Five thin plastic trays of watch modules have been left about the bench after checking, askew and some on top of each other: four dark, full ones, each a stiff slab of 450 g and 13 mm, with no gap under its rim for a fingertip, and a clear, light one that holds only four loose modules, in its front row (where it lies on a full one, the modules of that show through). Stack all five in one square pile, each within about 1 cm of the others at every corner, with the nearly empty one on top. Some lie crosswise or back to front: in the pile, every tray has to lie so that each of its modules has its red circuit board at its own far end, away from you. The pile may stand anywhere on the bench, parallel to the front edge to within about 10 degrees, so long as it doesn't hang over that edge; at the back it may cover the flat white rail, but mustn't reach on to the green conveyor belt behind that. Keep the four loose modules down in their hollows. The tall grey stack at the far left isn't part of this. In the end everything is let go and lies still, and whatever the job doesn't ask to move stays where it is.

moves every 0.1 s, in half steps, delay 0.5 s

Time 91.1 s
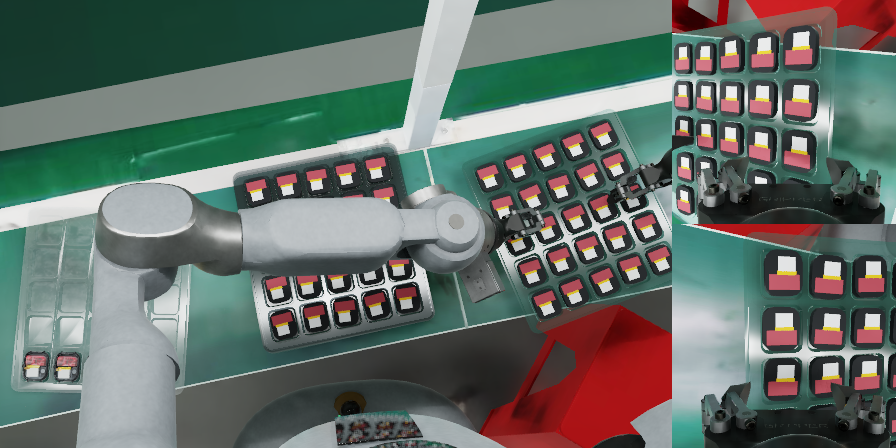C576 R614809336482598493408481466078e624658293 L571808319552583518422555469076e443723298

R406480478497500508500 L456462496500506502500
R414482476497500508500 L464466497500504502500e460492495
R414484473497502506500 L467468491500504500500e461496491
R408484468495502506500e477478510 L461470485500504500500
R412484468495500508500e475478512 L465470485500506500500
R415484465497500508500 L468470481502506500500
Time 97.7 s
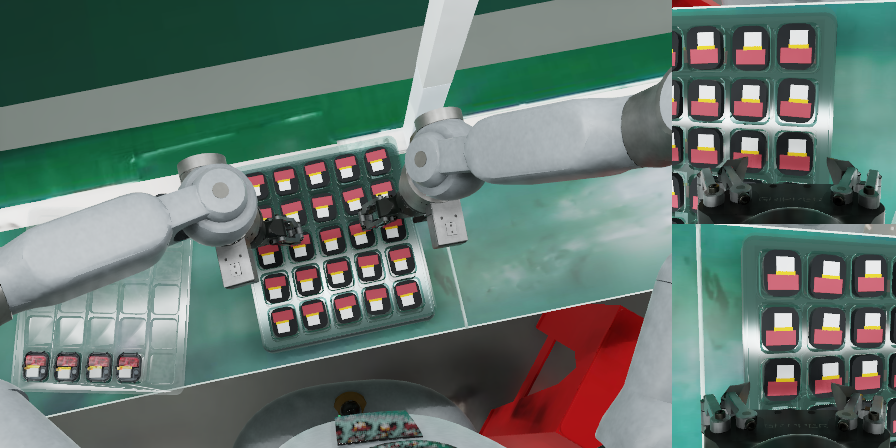C576 R520807323481598496404481480079e590663314 L477807314518598503404518478077e388704272

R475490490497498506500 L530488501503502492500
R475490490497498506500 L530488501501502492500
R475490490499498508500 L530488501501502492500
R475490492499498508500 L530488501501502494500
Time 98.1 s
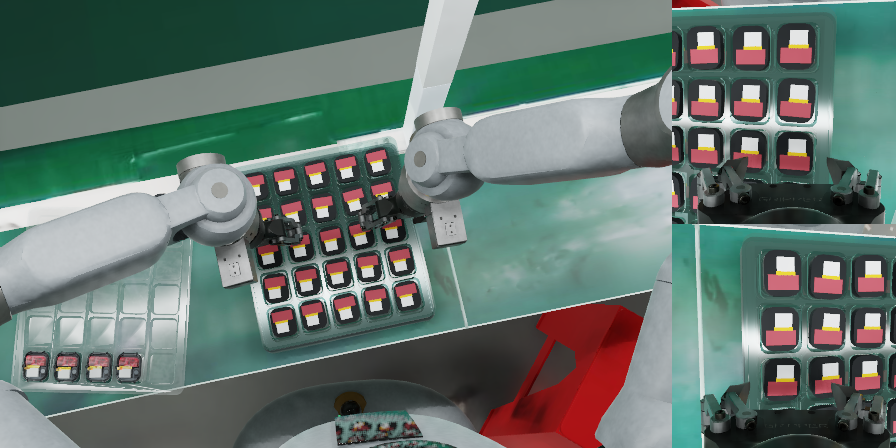C576 R520807323481598496404481481079e590663314 L477807313518598502404518479077e388704272

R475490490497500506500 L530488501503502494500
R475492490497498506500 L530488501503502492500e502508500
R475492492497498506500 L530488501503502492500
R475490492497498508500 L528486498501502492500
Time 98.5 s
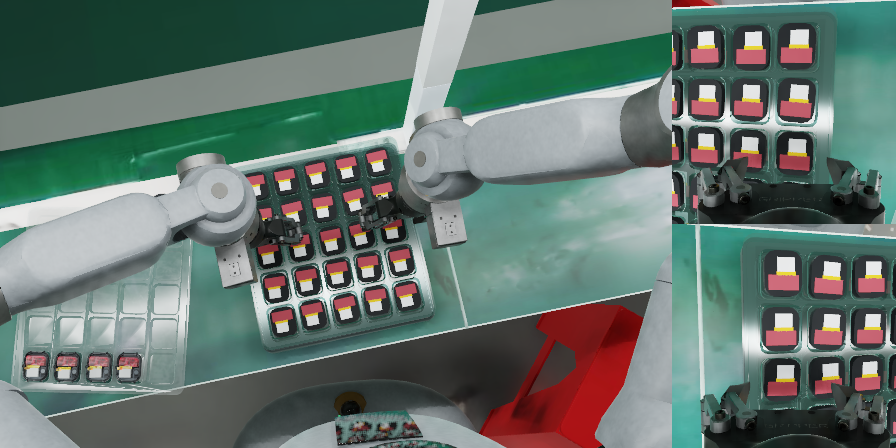C576 R520807323481598497404481480079e590663314 L477807313518598502404518479077e388704272

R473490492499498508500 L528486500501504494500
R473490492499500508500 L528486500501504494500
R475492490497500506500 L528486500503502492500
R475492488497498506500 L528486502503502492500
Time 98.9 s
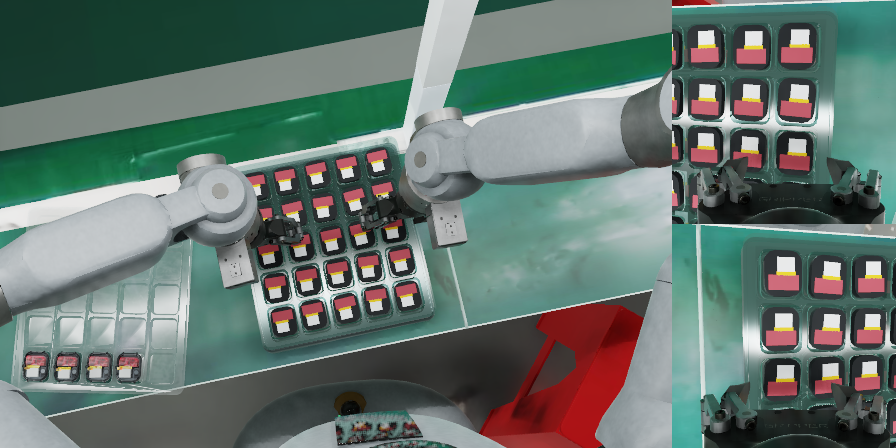C576 R520807323481598496404481480079e590663314 L477808314518598503404518478077e388704272

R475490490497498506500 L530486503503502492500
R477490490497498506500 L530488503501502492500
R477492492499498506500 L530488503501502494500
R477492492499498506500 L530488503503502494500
